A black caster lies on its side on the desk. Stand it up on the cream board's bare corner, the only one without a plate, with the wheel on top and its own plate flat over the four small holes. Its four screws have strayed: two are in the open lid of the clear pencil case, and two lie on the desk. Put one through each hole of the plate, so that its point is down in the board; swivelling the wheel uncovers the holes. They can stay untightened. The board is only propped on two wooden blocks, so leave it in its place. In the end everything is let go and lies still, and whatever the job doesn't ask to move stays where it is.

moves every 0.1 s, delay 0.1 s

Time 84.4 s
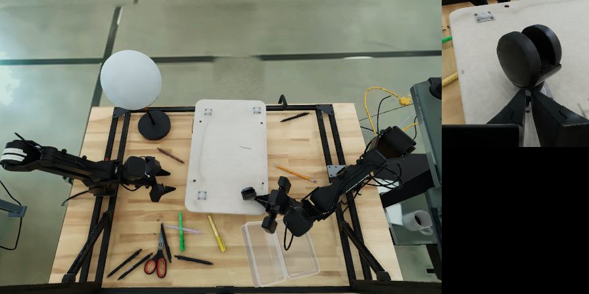C564 R527727314419545537541499591004 L448749335578562510461535585080

R501505500
R501506500
R502506500
R502505500
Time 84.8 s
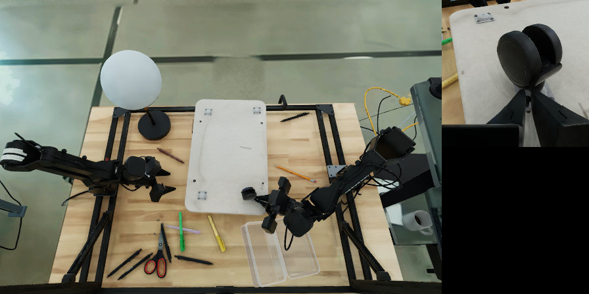C564 R527727314419544538542499591004 L448749335578562510461535585080

R502505500
R501504501
R501504501
R502505501
R502505501
R502504500
R501504500
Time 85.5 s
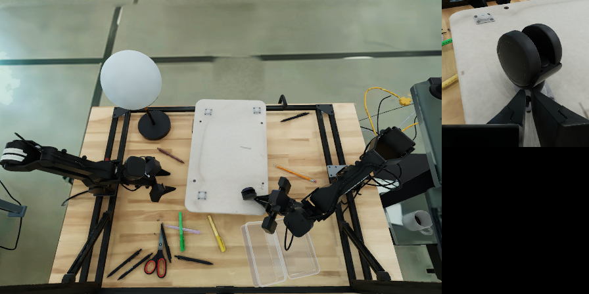C564 R527728314418544538542500591004 L448749335578562510461535585080

R502505500
R501504500
R501504500
R501504500
R502504500
R501500500503500503496
R501496500505500506496
R500498501505500508496
R498500500504500508496
R498500500503500505496
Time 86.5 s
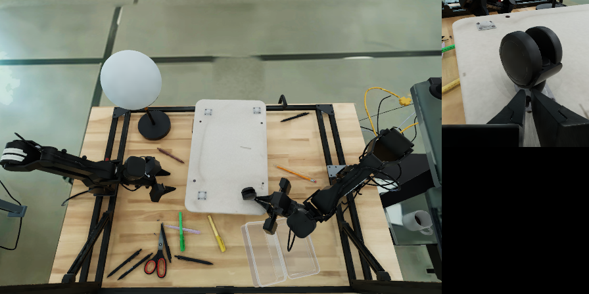C564 R527727313415535539541498591004 L448749335578562510461535585080

hold
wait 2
R500501501
R500502500
R500503500
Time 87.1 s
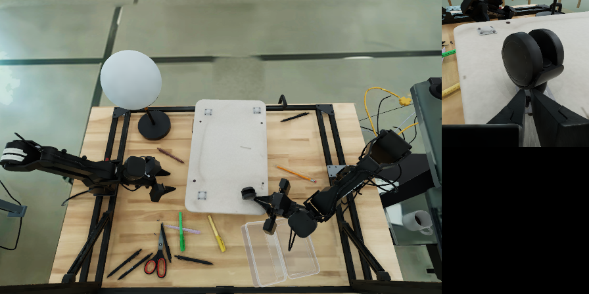C564 R527727313414532540541497591004 L448749335578562510461535585080

R500502500
hold
R502501500
R503501500
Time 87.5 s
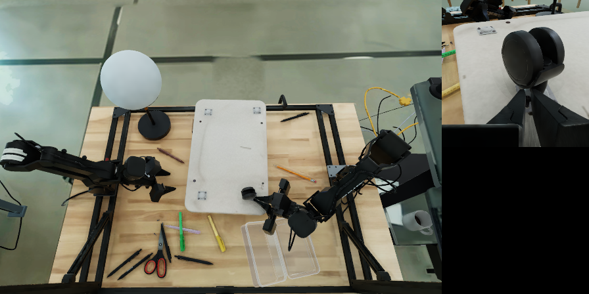C564 R527728313414532540541498591004 L448749335578562510461535585080

R504501501
R503501500
R504501500
R503501501
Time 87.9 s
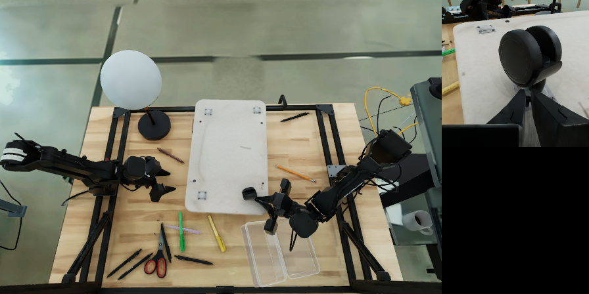C564 R528728313414532540541497591004 L448749335578562510461535585080

hold
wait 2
R500501500
R499502500
hold
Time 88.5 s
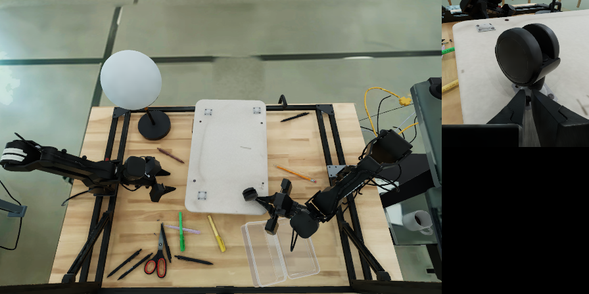C564 R528728313414532540541497591004 L448749335578562510461535585080

hold
hold
hold
R500500499499500500514
R500499500500501500507
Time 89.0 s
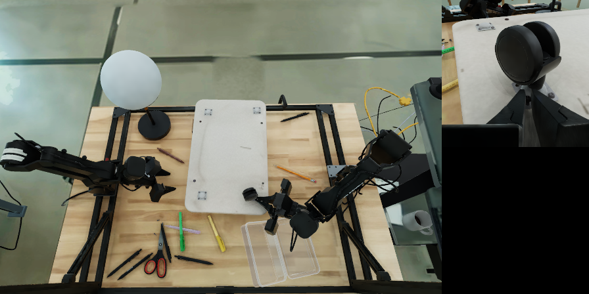C564 R528729313414532540541497591005 L448749335578562510461535585080

hold
hold
hold
hold
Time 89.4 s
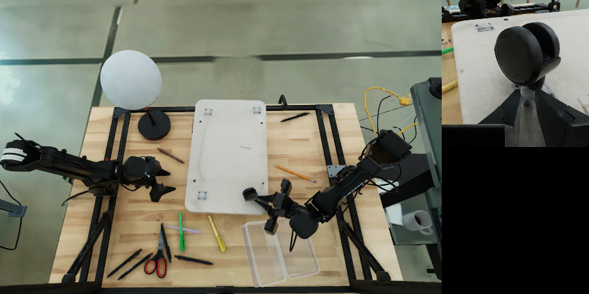C564 R528728314414532540542497591011 L448749335578562510461535585080

R508495496
R515489493
R516488496497505495500
R513489499494510490500
R511492502492513487500
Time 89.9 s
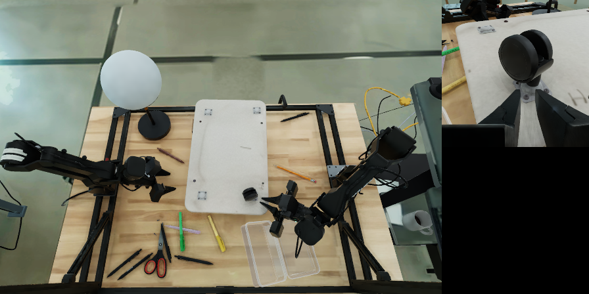C564 R533725312417537543545497589011 L448749335578562510461535585080

R509493502492513487500
R508495502491513487505
R508496503491513487505
R507496504490513488505
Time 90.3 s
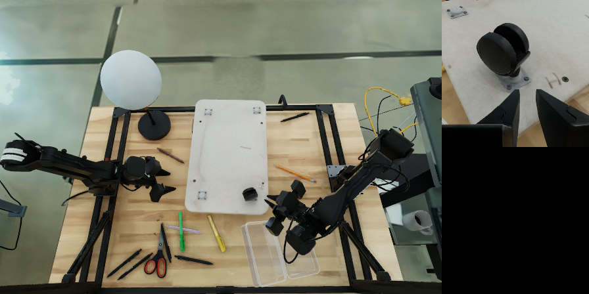C564 R537722313435555552561497579014 L448749335578562510461535585080

R507495503489513488500
R507495503489513489500
R507495502489513490500
R507496502488513490505
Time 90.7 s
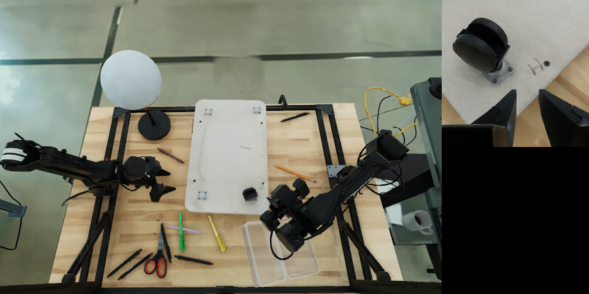C564 R539720314455572553574496567017 L448749335578562510461535585080

R507496502487514490505
R507496503487514491505
R507495503487513492500
R506495502487513492500
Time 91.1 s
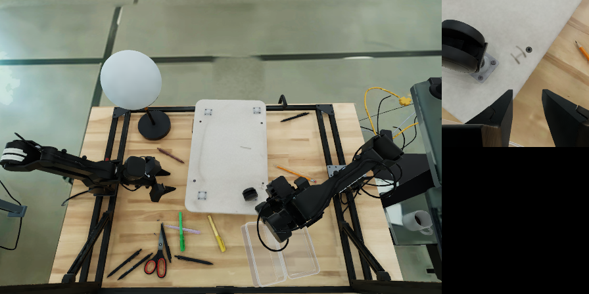C564 R542719315476585546585496552023 L448749335578562510461535585080

R505495501486514493500
R505495502486515494500
R505495502486514495500
R504495502487514495506
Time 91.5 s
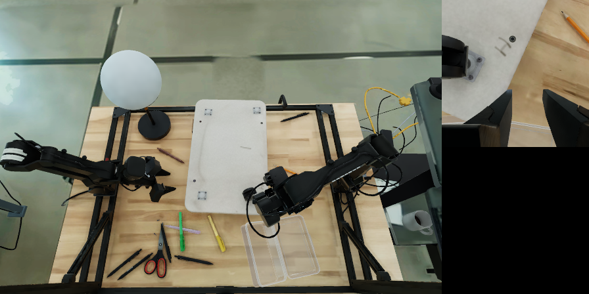C564 R544717316492594533594495535023 L448749335578562510461535585080

R504496501487515496506
R503496501487516497506
R501496501487516497500
R500496501488517498505
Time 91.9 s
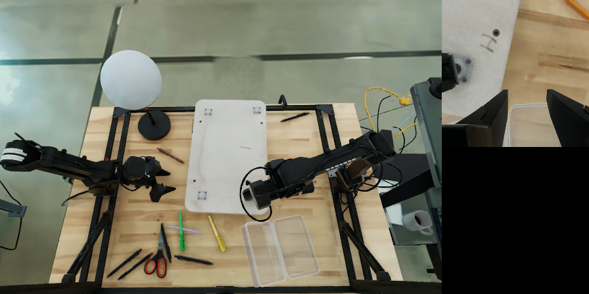C564 R545715316503599516599495515030 L448749335578562510461535585080

R500496501488517499500
R499496501489517500505
R498496501490517501500
R496497500491518501500
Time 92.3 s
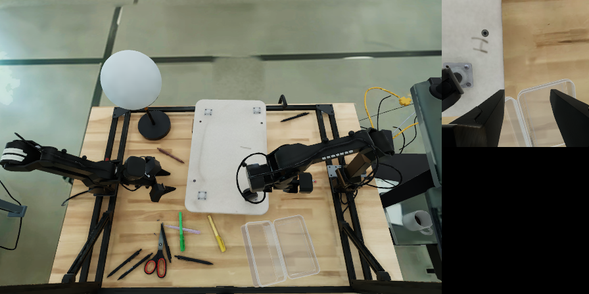C564 R545714317506600499599493492036 L448749335578562510461535585080

R495497501491519501500
R494497501492519501505
R493497501494520502505
R491498500495520501506
